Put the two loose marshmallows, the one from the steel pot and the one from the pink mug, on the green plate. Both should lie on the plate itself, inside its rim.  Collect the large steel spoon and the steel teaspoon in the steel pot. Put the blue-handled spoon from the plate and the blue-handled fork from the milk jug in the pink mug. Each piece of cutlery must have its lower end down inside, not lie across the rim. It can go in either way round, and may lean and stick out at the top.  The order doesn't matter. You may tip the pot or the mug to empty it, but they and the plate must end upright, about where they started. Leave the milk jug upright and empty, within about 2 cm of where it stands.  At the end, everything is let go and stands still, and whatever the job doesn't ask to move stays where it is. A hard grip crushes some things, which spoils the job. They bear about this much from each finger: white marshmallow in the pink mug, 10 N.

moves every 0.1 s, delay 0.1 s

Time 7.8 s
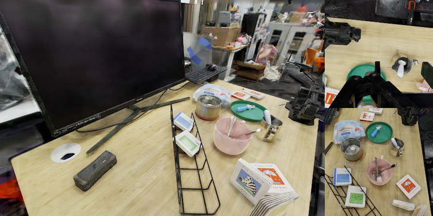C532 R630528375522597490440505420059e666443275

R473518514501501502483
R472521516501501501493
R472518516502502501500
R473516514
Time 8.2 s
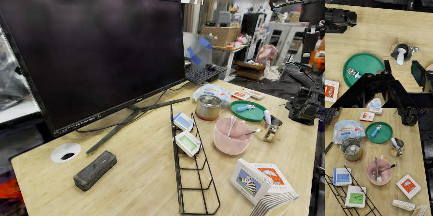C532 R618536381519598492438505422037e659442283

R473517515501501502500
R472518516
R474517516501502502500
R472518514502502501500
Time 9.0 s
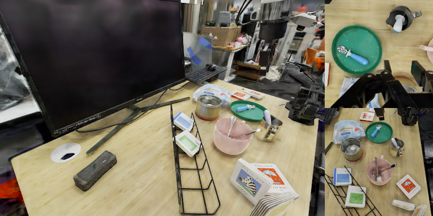C532 R597550392515599494435506424037e644445297

R473518514
R473519514501501501500
R473519516501502501500
R474520515502502501500
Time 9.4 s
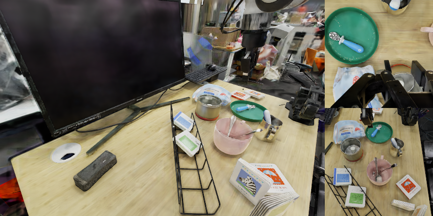C532 R586558398514599496434506425037e636449304

R474520514502501501500
R473520514501501502500
R474521515501502502500
R475521515
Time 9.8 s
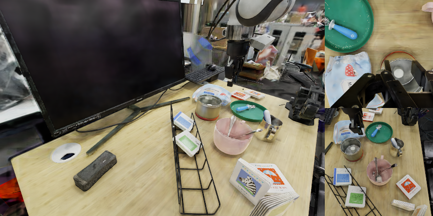C532 R574568404511599498432506427037e627455312

R478520512501501501500
R481517510
R490509506
R492508504501501501500
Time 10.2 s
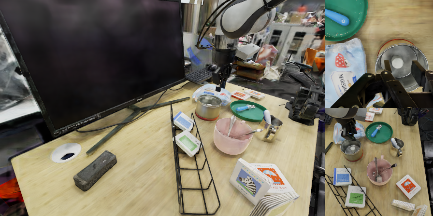C532 R567576408511599499431507428037e621461317

R492508504
R491512505
R493509504
R495505503
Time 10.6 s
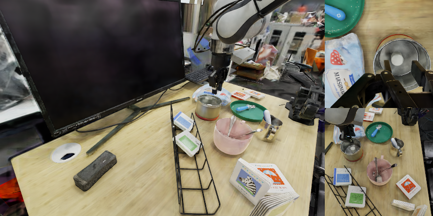C532 R565579410510599500430507428037e619463319

R496504501
R495506502
R495507502
R496506502
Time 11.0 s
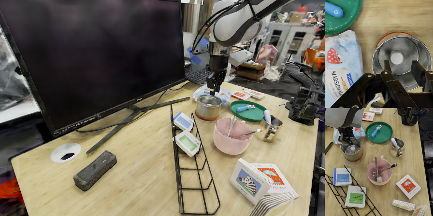C532 R563581410510599500430507428037e618464320

R496506502501501501500
R497504502
R498502500
hold
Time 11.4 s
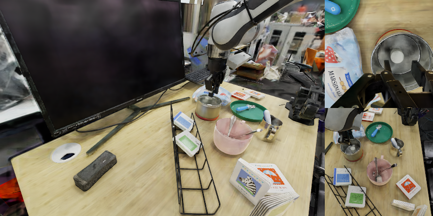C532 R563583411510600500430507429037e617466321

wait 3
R500504500
R500509500499500499500
R499519501
R498525502499500498500
R498517502
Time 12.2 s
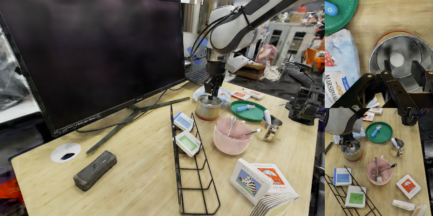C532 R563588410511599499430507429037e616467322

R498512502
R499510502
R500515501
R499512501
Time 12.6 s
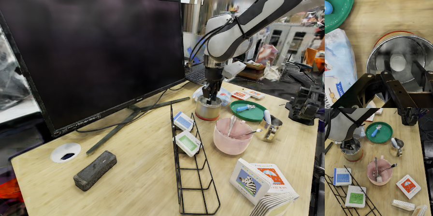C532 R562595411512599499430508429037e613471324

R499507501
R499505501
R500508501
R499509501
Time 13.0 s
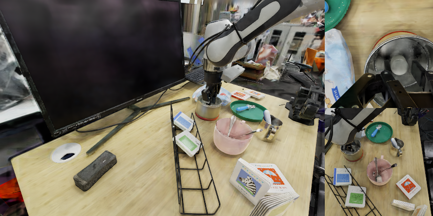C532 R562597411512599499430508429037e612472325

R499507501
R499507501
R500505502
R500503502
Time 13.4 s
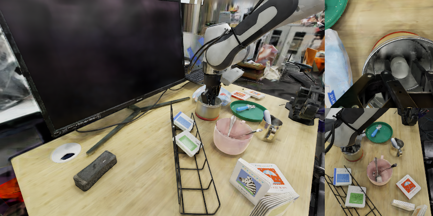C532 R562600411512599499430508429037e612473326

hold
hold
hold
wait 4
R500500500500500500483
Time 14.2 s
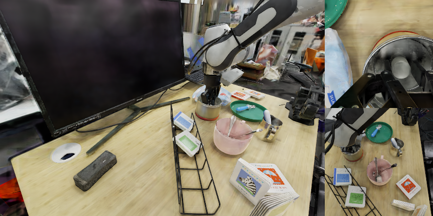C532 R562601411512599499430508429037e612474326

R500500500500500500483
R500500500500500500486
hold
hold
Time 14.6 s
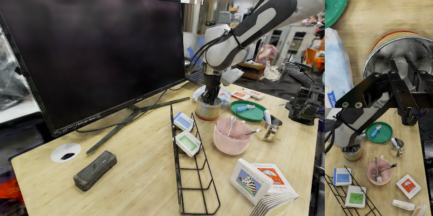C532 R562601411512599499430508429020e612474326

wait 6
R500492500
R501484500
R504471500500502500500
R508466500500504500500
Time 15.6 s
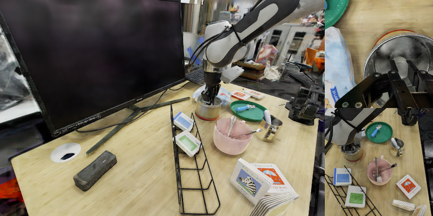C532 R562596412511599499430507429020e613472325

R515465500500507500500
R521468500500509500500
R515482500500505500500
R505495499
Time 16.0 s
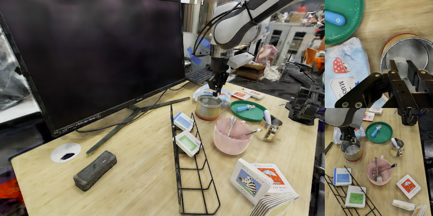C532 R569581412511599498423507437020e618466322

R498505498
R499503500
hold
hold
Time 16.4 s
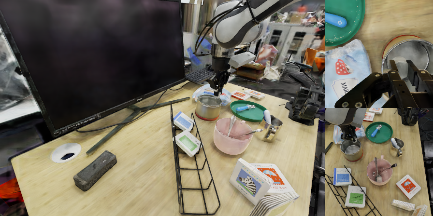C532 R568583412511599498423507437020e618465321

hold
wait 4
R508496500500503500500
R515492500500505500500
R527490501500507500500
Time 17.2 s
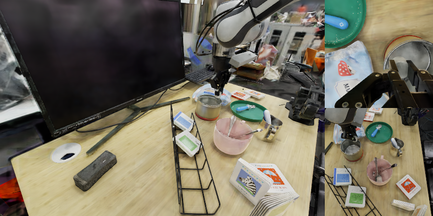C532 R571581412511599498421507440020e620464321

R532491501500508500500
R535497501500508500500
R533500501500508501500
R533505501500507501500
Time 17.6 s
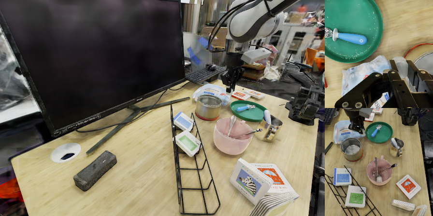C532 R584579413511599496415508448020e624460319

R534506502500507500500
R533509502500507500500
R531510502500507501500
R530513502500506501500
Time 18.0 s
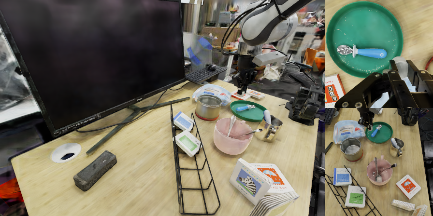C532 R600582414510599495409507459020e629458319

R531514502500506500500
R526514502500505500500
R521514503500505500500
R510509502
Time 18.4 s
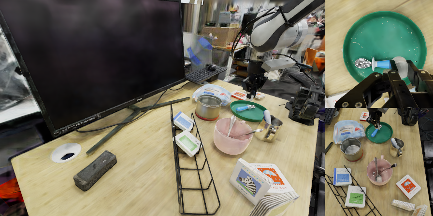C532 R612588415510599494406507467020e631458321

R508508502500502500500
R508507501500502501500
R512509502
R508507502500501500500
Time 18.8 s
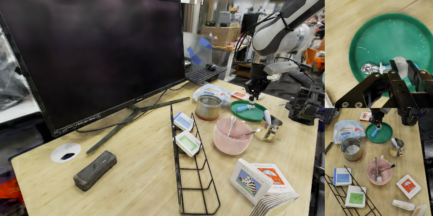C532 R616591415509599494405507469020e631459322

R504505501
R503505501500502500500
R506506502
R505506501
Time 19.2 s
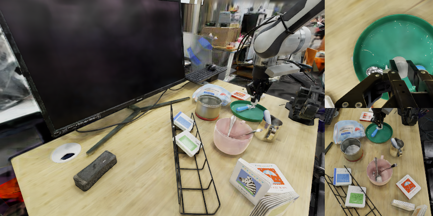C532 R618592415510599493405507471020e631459323

R504505501500501500500
R504505501
R503504501
R500502501
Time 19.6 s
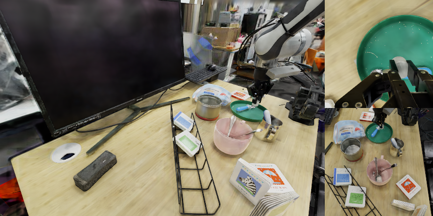C532 R620594415510599493404508472020e631460324

hold
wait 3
R503505502
R507510503500501501500
R510515505
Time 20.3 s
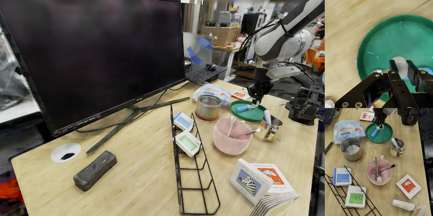C532 R621595416509599493404507472020e631461325

R508514505
R505512504
R503507502
R503506502
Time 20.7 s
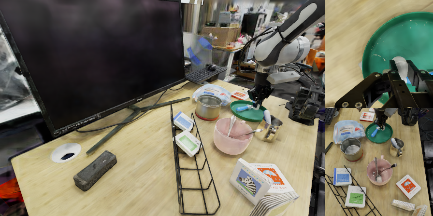C532 R624601417509599493404507473020e631463328

R502506502
R502508502500501500500
R502508502
R502506502
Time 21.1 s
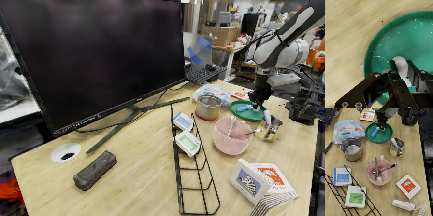C532 R625603418509599493404507474020e630464329

R501505501
R501504501501500501517
R500503501501500501517
R500502500500500500514
